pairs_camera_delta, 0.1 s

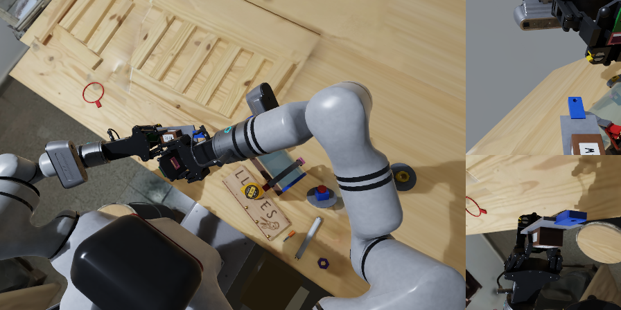R -113 16 474, -74 22 64, 47 85 25, 52. L -172 -41 587, 96 -24 16, 18 92 35, 30. Camera 763, -10 -20 -97

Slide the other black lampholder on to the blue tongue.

R: position x=+0 y=+0 z=+0 grip=-41 | L: position x=-13 y=+27 z=+8 rotation rx=-1.6 ry=+3.5 rz=-6.2 grip=-30
